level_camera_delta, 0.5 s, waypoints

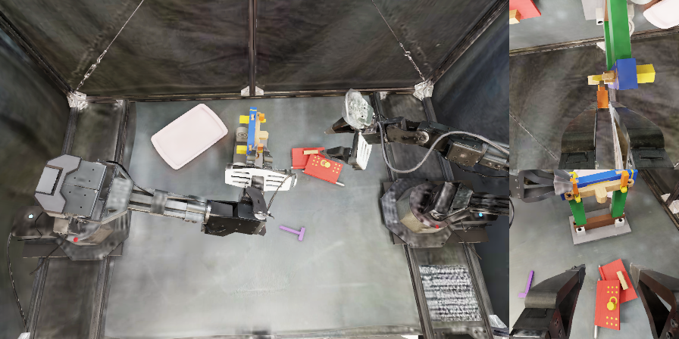R 188 667 328, -74 64 22, 29 1 96, 50. L 21 677 310, 5 47 88, -100 -4 7, 12. Camera 869, 1 94 35, 100 -1 0

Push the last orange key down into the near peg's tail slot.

R500500500500500500501 L499509500500500500493
